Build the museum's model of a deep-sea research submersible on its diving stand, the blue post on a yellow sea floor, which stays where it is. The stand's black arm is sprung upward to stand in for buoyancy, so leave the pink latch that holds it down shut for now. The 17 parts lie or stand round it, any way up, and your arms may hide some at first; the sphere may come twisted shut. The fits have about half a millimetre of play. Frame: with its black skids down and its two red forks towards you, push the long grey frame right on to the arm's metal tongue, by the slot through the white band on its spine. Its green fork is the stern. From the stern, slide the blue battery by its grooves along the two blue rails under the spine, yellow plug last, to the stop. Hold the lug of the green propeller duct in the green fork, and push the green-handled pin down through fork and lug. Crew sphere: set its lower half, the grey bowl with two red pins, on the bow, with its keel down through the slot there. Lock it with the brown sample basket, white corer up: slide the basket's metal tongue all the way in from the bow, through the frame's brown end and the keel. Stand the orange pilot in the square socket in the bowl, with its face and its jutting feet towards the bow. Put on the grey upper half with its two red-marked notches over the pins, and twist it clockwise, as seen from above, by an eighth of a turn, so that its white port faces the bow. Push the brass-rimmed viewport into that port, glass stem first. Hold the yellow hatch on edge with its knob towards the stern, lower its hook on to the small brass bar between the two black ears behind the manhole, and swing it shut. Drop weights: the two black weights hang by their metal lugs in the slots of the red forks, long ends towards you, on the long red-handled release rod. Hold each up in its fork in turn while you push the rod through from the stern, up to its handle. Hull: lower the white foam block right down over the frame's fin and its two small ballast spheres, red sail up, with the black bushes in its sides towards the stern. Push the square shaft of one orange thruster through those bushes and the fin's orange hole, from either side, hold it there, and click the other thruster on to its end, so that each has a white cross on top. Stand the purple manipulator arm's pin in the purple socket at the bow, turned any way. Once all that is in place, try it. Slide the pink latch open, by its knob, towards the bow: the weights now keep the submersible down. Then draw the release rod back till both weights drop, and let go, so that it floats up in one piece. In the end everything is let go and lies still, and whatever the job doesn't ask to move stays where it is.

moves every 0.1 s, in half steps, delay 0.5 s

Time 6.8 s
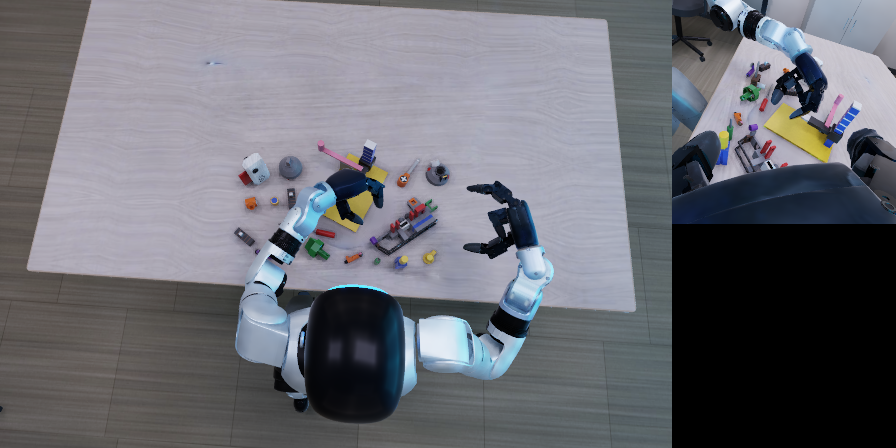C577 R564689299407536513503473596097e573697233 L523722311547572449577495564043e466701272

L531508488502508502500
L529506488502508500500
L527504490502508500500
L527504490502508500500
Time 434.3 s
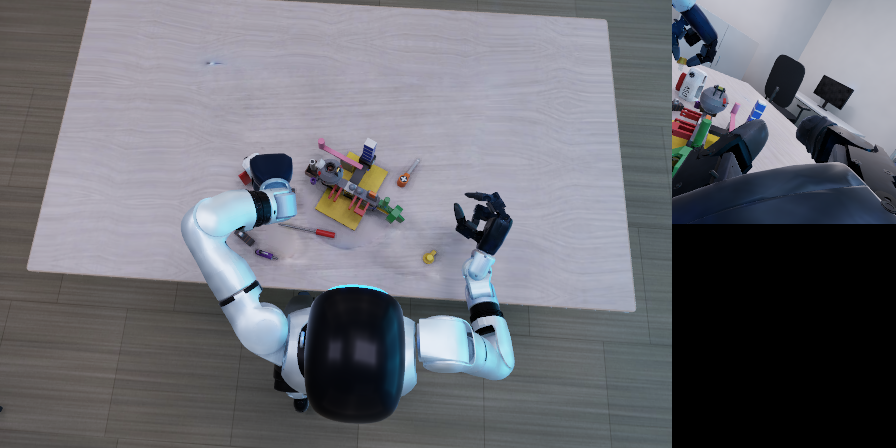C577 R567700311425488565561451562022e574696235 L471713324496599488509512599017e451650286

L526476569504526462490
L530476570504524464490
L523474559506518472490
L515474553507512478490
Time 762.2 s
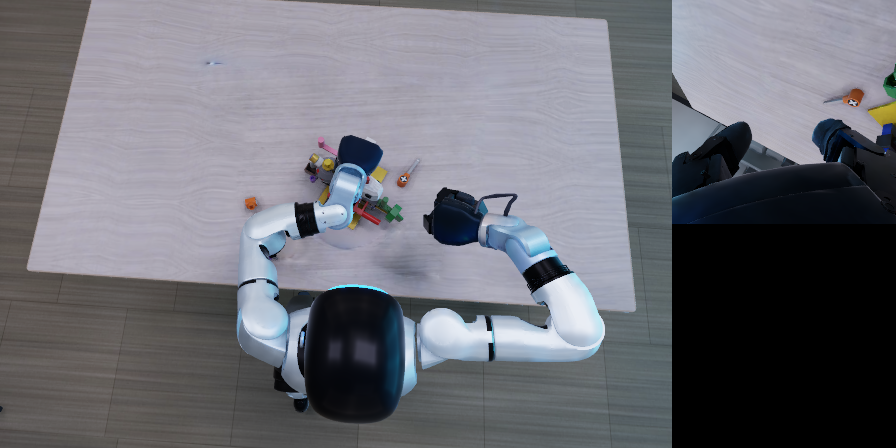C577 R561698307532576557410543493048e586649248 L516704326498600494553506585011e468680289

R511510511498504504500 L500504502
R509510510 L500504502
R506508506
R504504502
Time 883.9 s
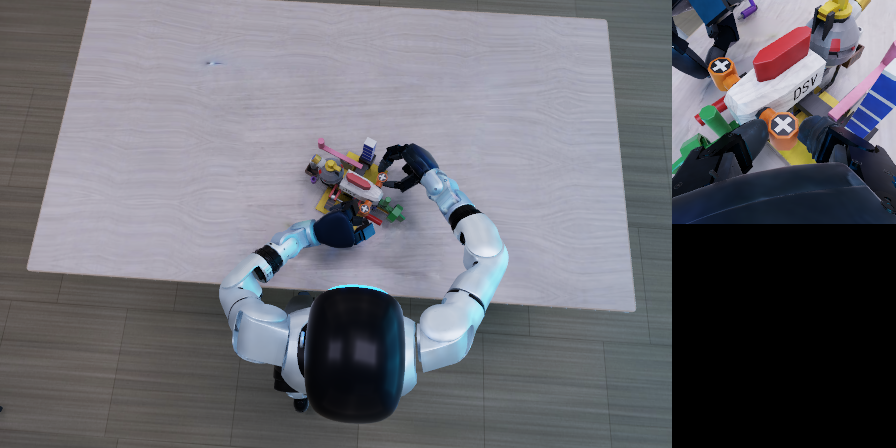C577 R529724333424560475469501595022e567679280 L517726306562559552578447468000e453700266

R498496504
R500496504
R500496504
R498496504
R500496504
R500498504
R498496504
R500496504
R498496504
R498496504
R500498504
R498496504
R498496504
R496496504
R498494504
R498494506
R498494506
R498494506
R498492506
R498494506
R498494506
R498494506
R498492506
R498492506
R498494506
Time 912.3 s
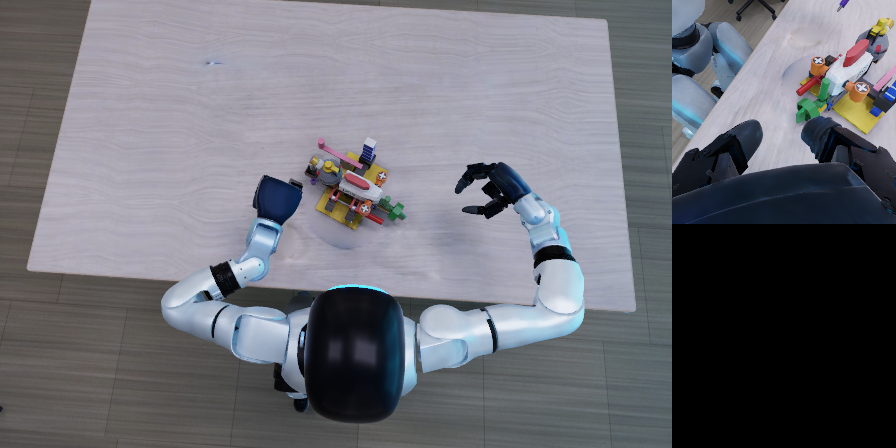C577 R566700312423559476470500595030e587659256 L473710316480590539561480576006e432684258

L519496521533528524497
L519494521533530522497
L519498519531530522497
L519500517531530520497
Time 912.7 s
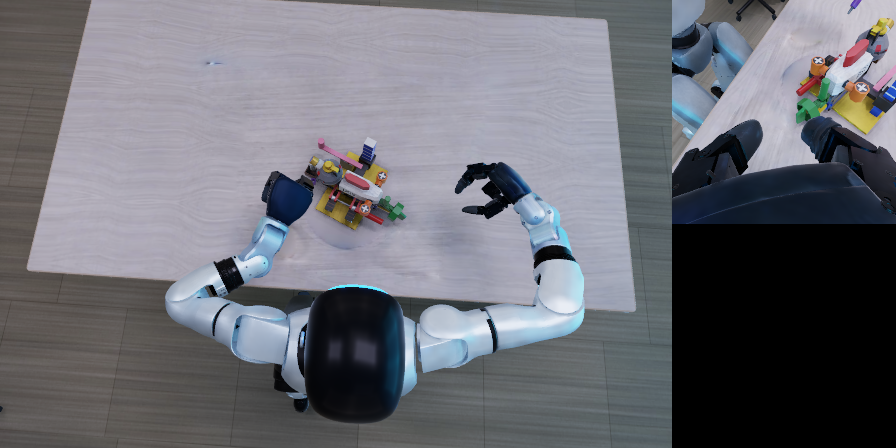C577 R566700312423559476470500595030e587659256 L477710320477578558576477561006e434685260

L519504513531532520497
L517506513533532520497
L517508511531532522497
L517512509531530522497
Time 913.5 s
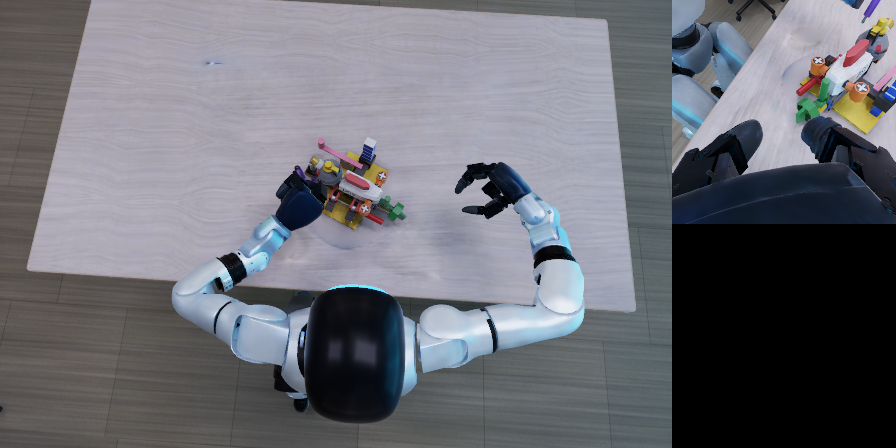C577 R566700312423559476470500595030e587659256 L484712323489547588596482521006e436687262

L504510506517516513497
L502508506510508505497e509494522
L500508508506504502497e507492524
L496514504
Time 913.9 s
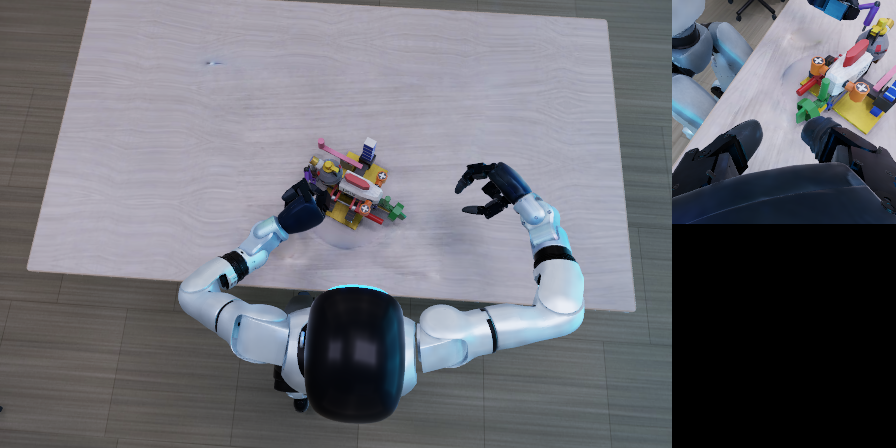C577 R566700312423559476470500595030e587659256 L486716323503531595600491499006e438690264

L492518504
L496512506
L494506508
L494500508
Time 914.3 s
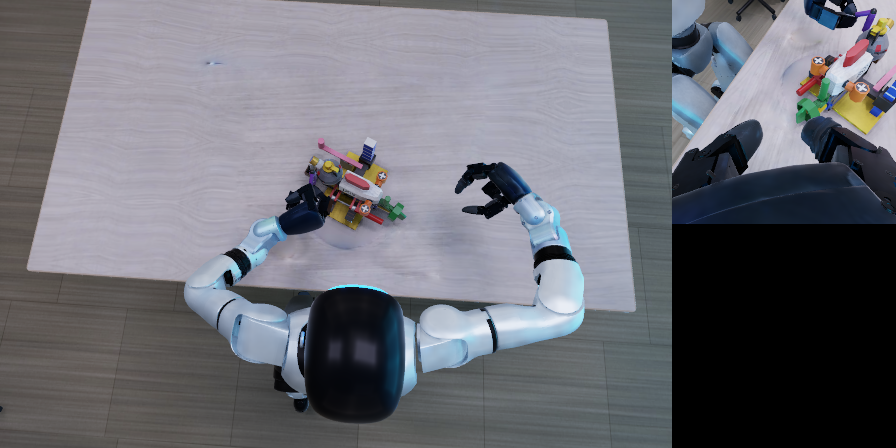C577 R566700312423559476470500595030e587659256 L488718323511523597599497489006e440691265

L494496508
L496496506
L496496506
L496496506
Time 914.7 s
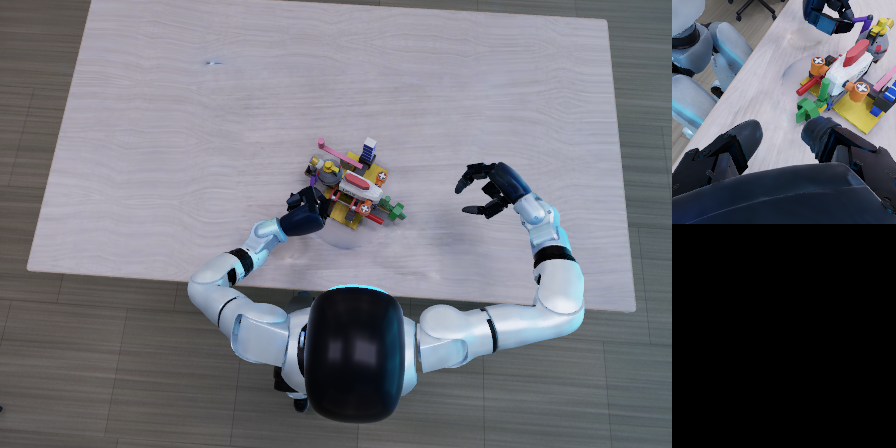C577 R566700312423559476470500595030e587659256 L488721322511524596599497489006e441691267

L496496508
L496496508
L496496506
L498496506
L498496506
L498496506
L498496506
L498496506
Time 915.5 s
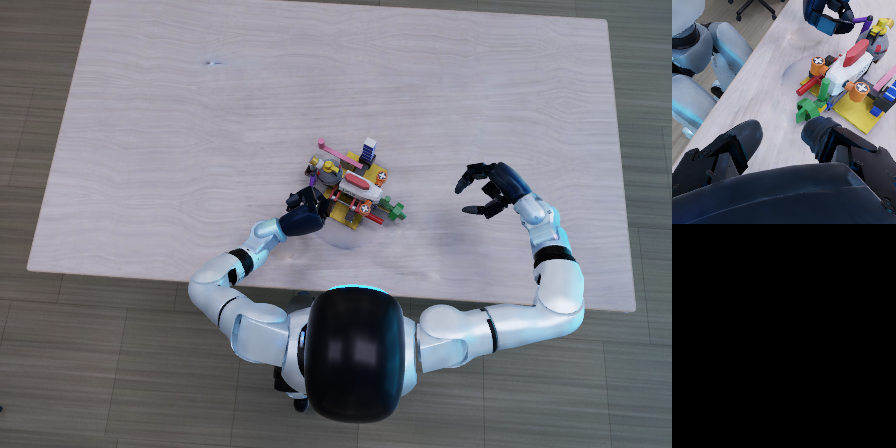C577 R566700312423559476470500595030e587659256 L487722323511524597599497490006e441691267

L498496506
L498498504
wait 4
L500502502502494500497
L500506504504488500497
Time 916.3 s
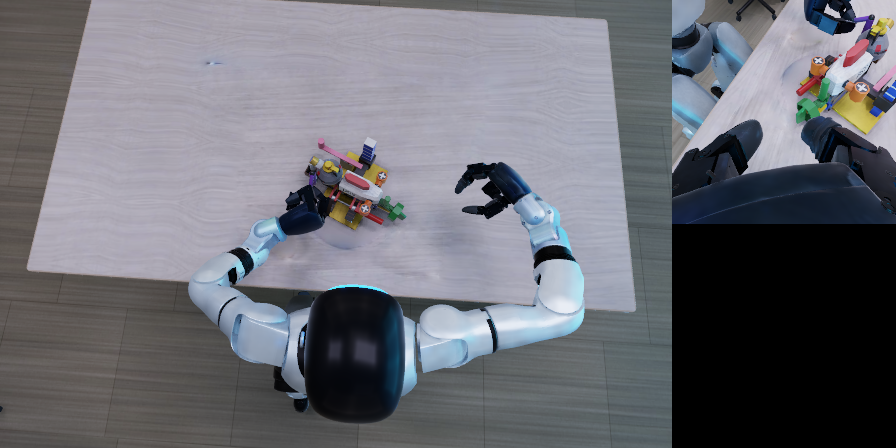C577 R566700312423559476470500595030e587659256 L487721323510524597600497491006e442691267

L500506502504490502497
L498506498
L498506496
L498506496e503492514
L500506496e503492514
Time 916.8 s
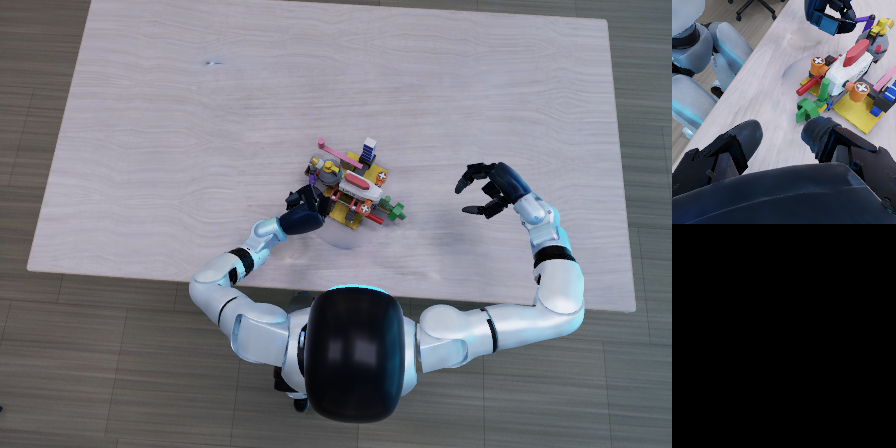C577 R566700312423559476470500595030e587659256 L487721324506523597600496494006e442692267

L496504498
L492508498
L494504500
L496502500
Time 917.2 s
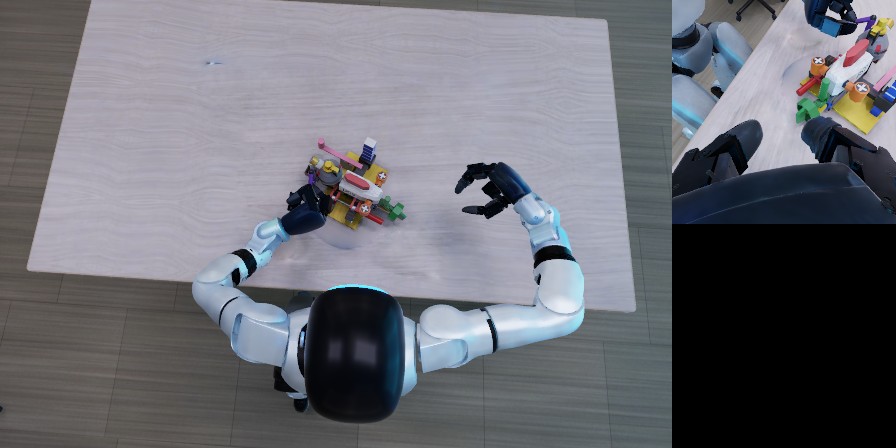C577 R566700312423559476470500595030e587659256 L488722324505521598600497495006e443692267

hold
hold
L496500498
L494502498
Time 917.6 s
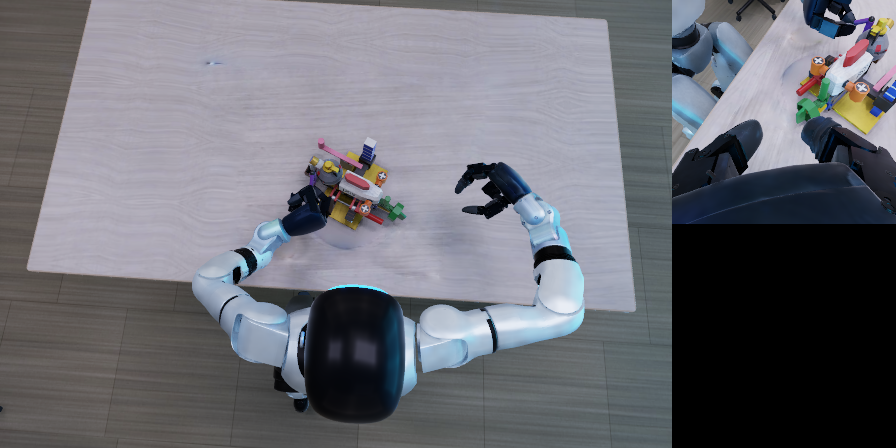C577 R566700312423559476470500595030e587659256 L487722324505522597600497496006e443692268

hold
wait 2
L498502498
Le503494510
Le503494510
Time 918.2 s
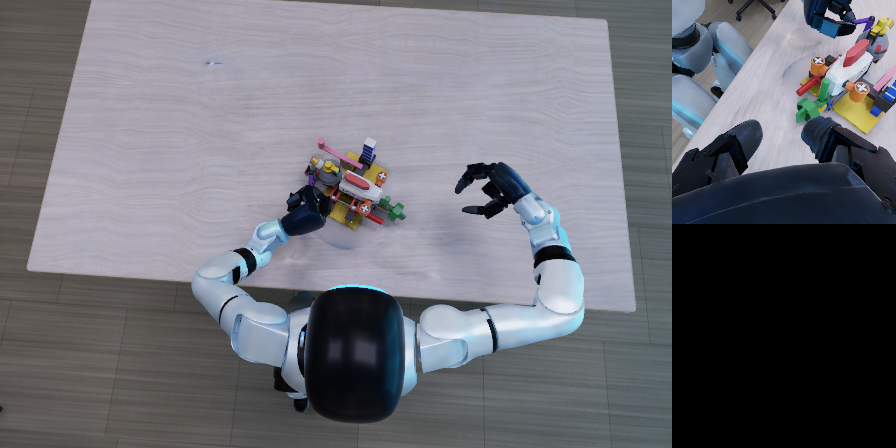C577 R566700312423559476470500595030e587659256 L487722324505521598600497496006e443691268

hold
hold
hold
hold
hold
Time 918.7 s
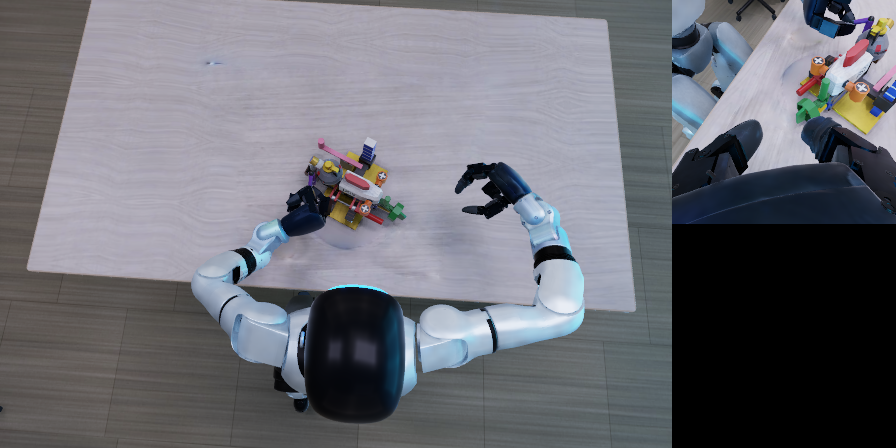C577 R566700312423559476470500595030e587659256 L487722324505521598600497495006e443691269

hold
hold
L500500502
L500500502502500500497
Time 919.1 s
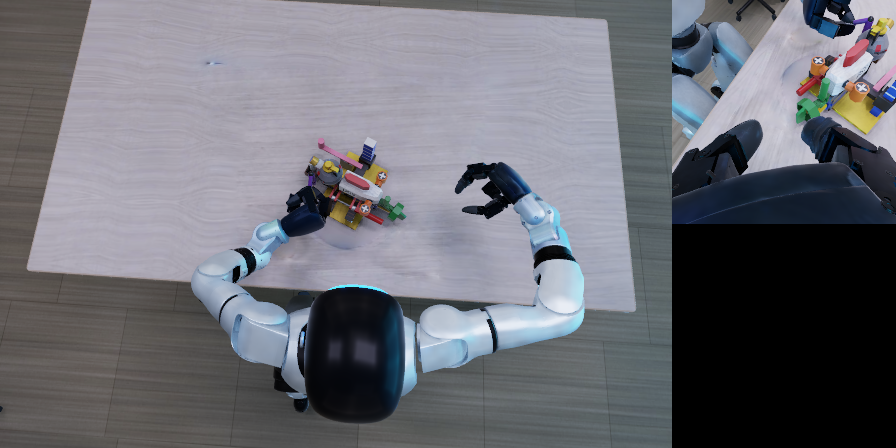C577 R566700312423559476470500595030e587659256 L487723323505522597600497496006e443691269

L500502502
L502504502
L502504500
L502504500
L502504500
L502506500
L502506500
L500506498
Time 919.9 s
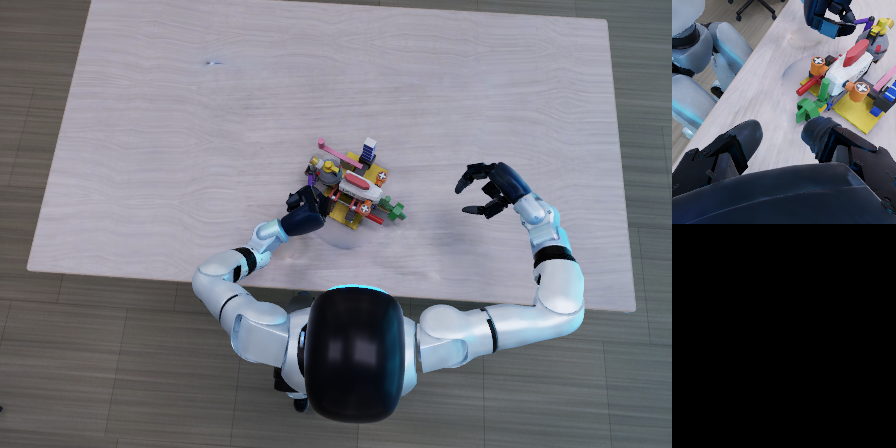C577 R566700312423559476470500595030e587659256 L487723324504521598600498496006e443691269

L500506498
L500506498e504498508
L502508500e508500508
L502514498
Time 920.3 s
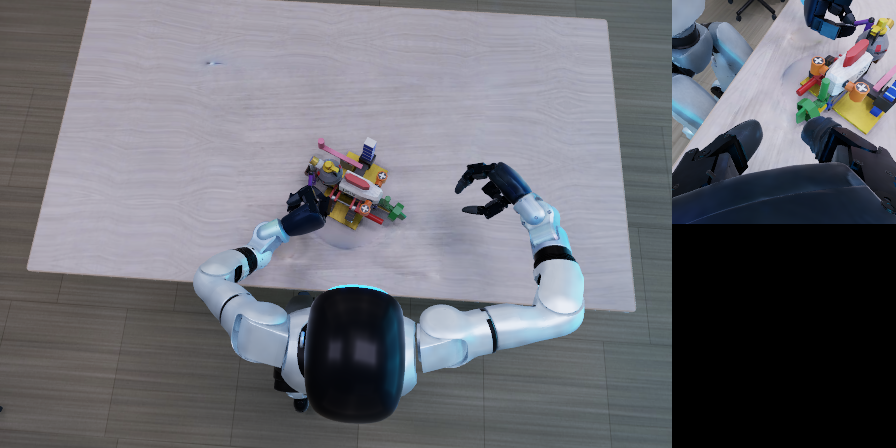C577 R566700312423559476470500595031e587659256 L487723324505521598600498496006e444691270

L502516496
L500516498
L500512498
L500510498
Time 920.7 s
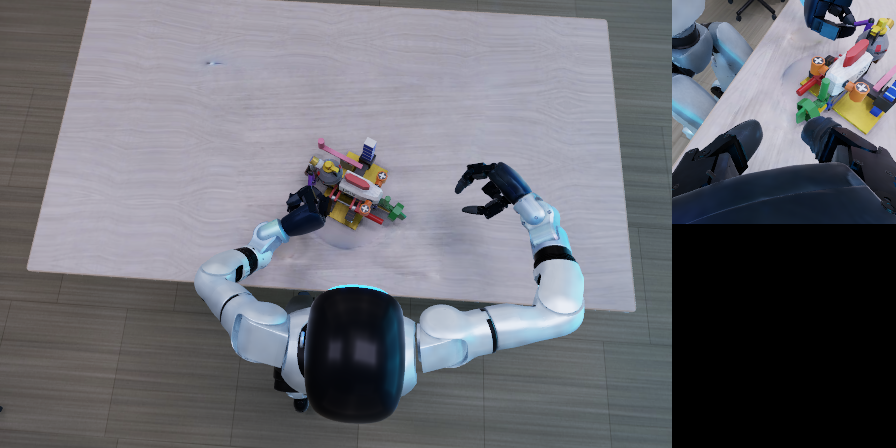C577 R566700312423559476470500595031e587659256 L487724324504520598600497496006e445692270

L500506498
L500506498
L500508498
L500508498
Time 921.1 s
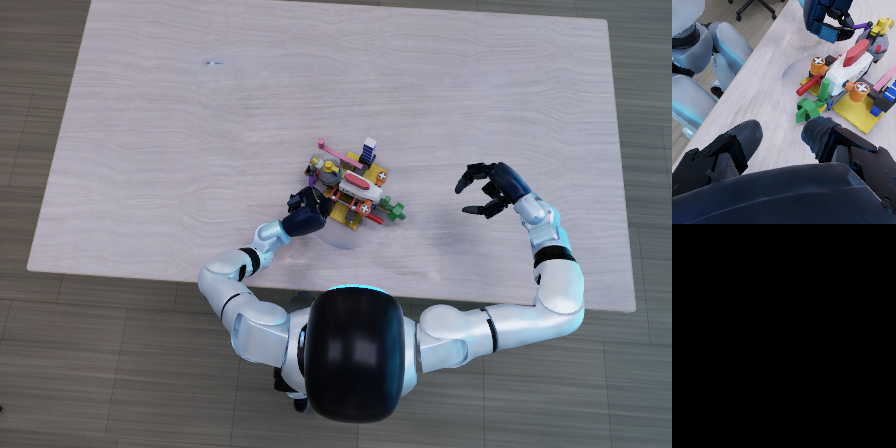C577 R566700312423559476470500595031e587659256 L487726324505521598600497496006e446692270

L500508498
L500508498
L500508498
L500508498
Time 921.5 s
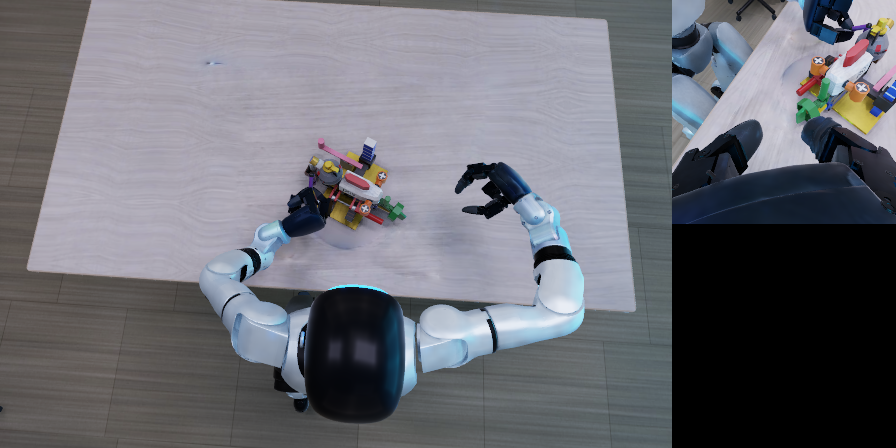C577 R566700312423559476470500595031e587659256 L487726324505521598600497496006e446693270

L500508498
L500506498
L500506498
L500508498
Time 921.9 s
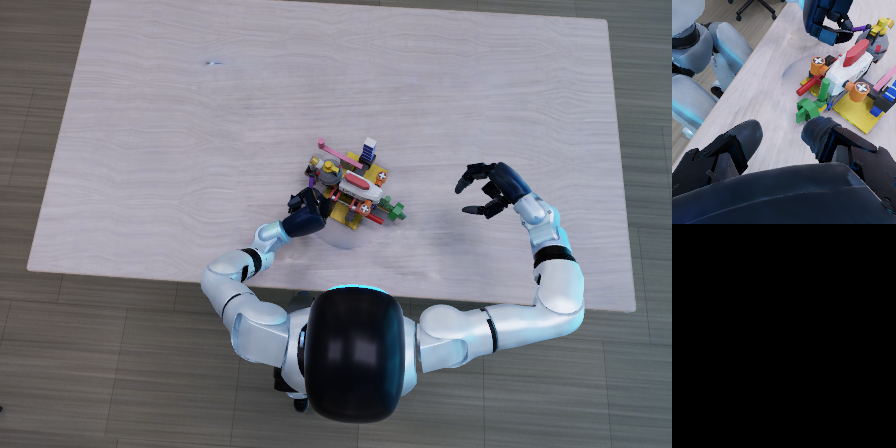C577 R566700312423559476470500595031e587659256 L487727324505520598600497496006e447694270

L500508498
L500506498
L500504498
L500504498
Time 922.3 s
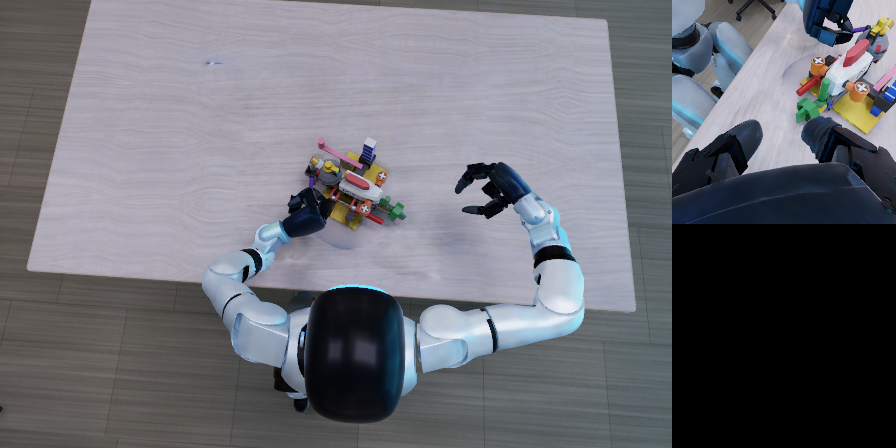C577 R566700312423559476470500595031e587659256 L487727324505521598600497496006e447694270

L500504498
L500504498
L500504498
hold
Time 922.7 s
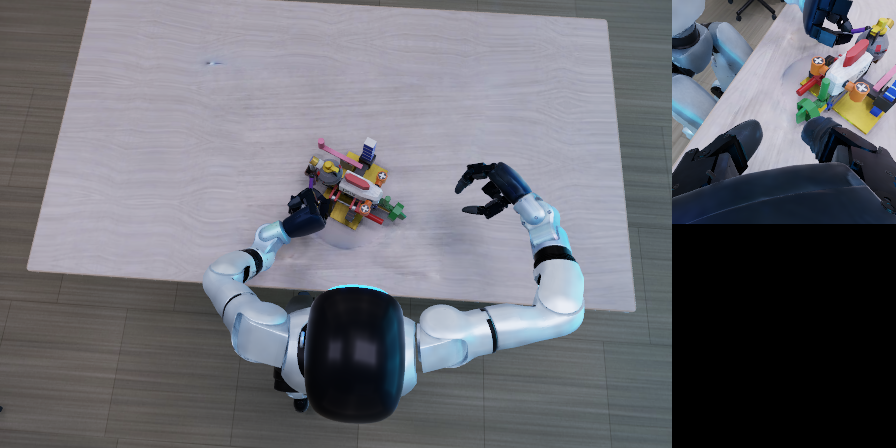C577 R566700312423559476470500595031e587659256 L487728324505521598600497496006e447694270

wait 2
L500502498498500500521
L500502498498500500521
L500502498498500500515
L500500500500500500511
L500500500500500500508
L500500500500500500507
L500498500500500500506
L500498500500500500505
L499494482500500500505
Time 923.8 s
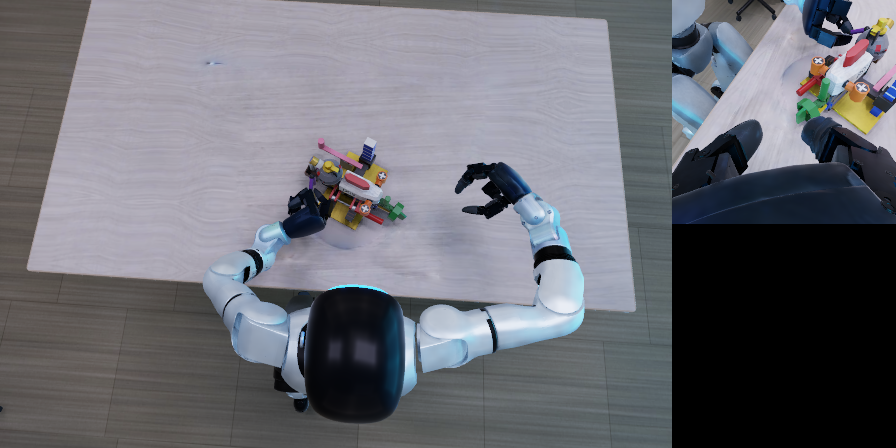C577 R566700312423559476470500595031e587659256 L487728324505521598600497496015e447694270

L498488464500502500505
L500458464496496500505
L510432473488490501505
L518412493478482501511
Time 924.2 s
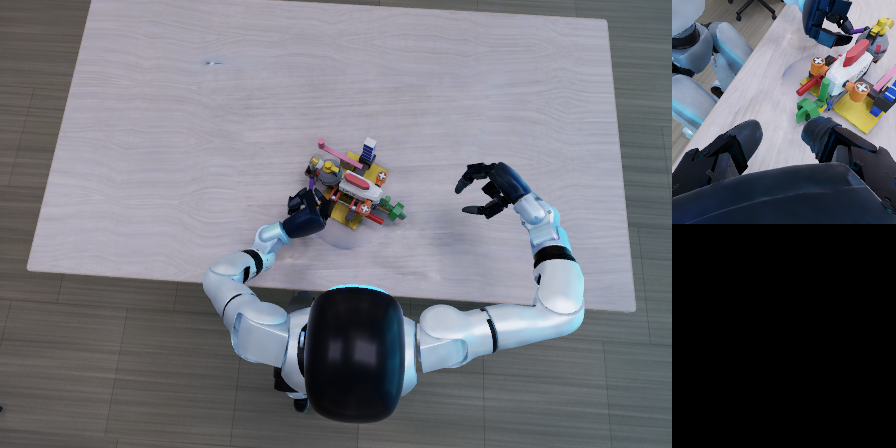C577 R566700312423559476470500595031e587659256 L487728324504521598600497496017e446694269

L526408504470480502511
L527420512466476504520
L521434515464472504518
L517452519464470504526
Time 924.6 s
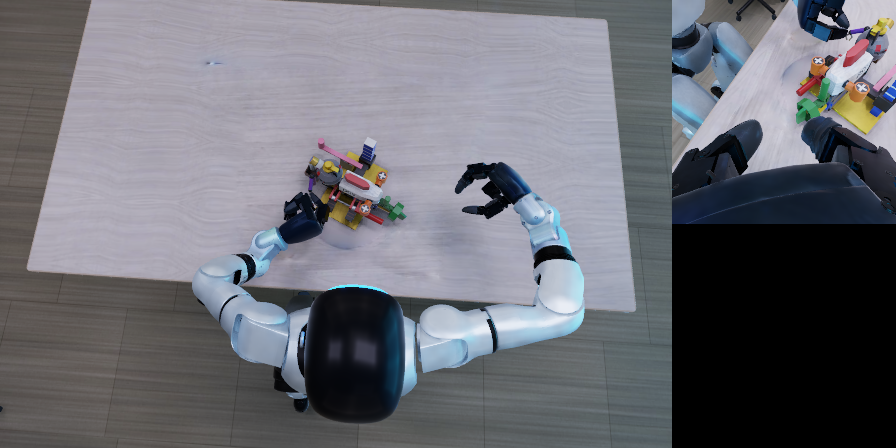C577 R566700312423559476470500595031e587659256 L484723320498524597600499502017e442688269

L513460523466470504522
L511474525466470504528
L513480525466470504523
L512486527468468504528
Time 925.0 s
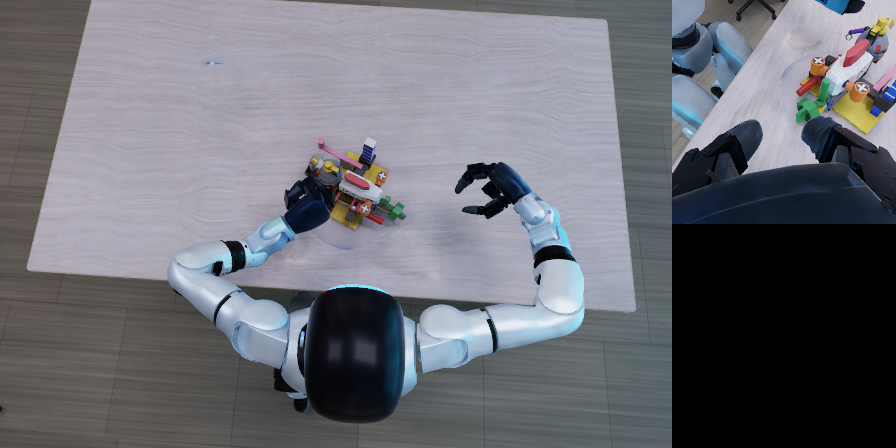C577 R566700312423559476470500595031e587659256 L488708323482541590598504518029e437676274

L510490531468466506523
L508496534468466506528
L504500536470466506523
L504514536470466504522
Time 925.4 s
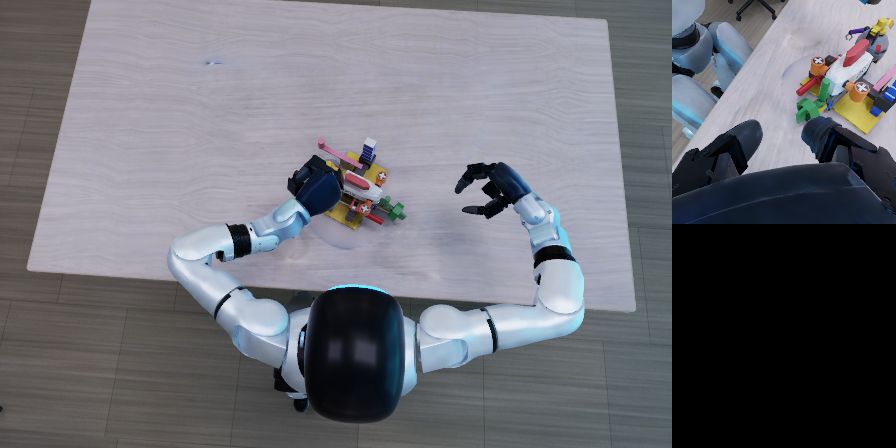C577 R566700312423559476470500595031e587659256 L490703327465557575593513533049e440670279

L506524538470466504516
L504538538472466504512
L500542536476468503508
L500532528484476503506
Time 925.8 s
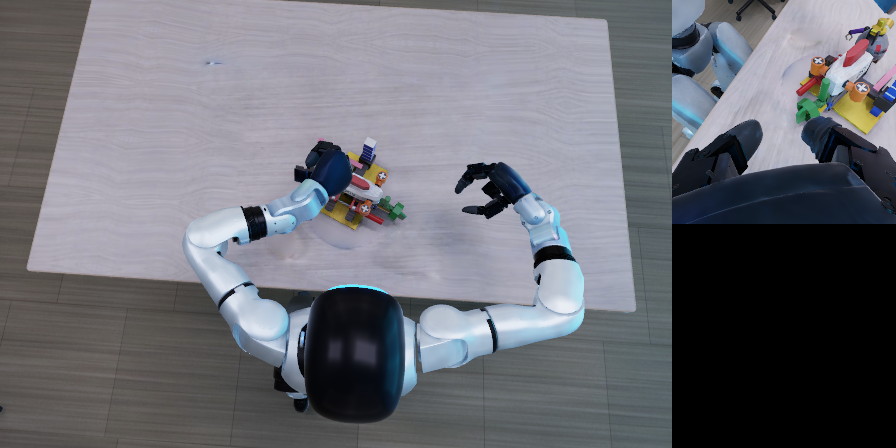C577 R566700312423559476470500595031e587659256 L492704332450568553585526546072e448669285

L497526524488482503505
L497520522490484503505
L499518520492486502505
L499512518494488502505
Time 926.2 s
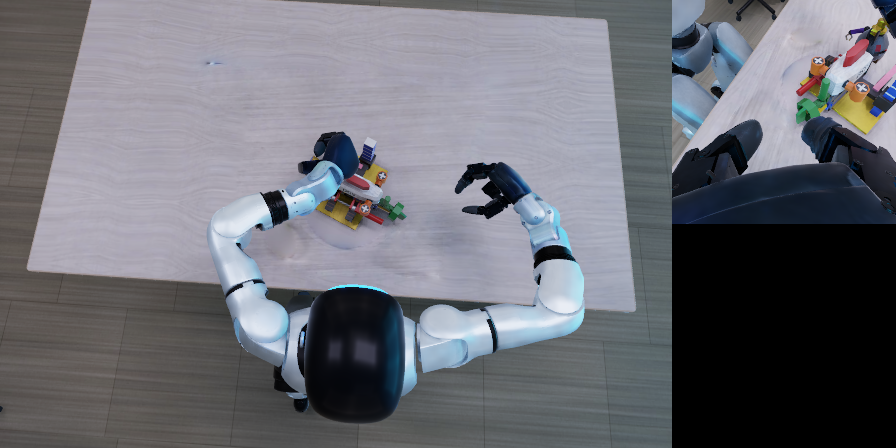C577 R566700312423559476470500595031e587659256 L494712337440575529575538555083e457671290

L499506518496490502500
L499498514
L499496516
L495496516
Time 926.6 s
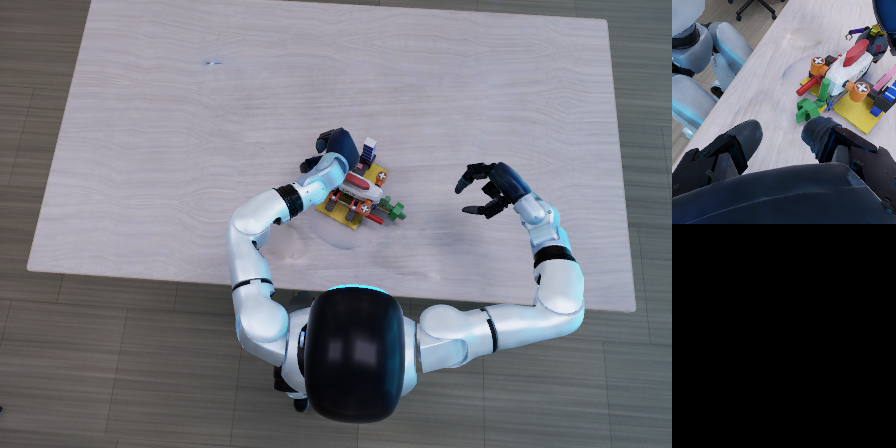C577 R566700312423559476470500595031e587659256 L494719339436575516568546558084e464674291

L493498518
L495500516
L499498512
L500494508
